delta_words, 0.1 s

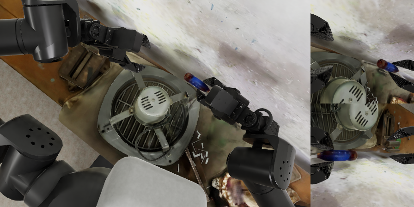R 144 834 217, -39 72 57, 56 -31 77, 26. L -29 829 312, 58 81 3, -24 21 -95, 55. Camera 1105, 0 98 20, 100 0 0

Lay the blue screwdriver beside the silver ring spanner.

R right 0 close 26 L right 61 up 23 near 35 tipaway 2 cw 12 tipright 3 open 1
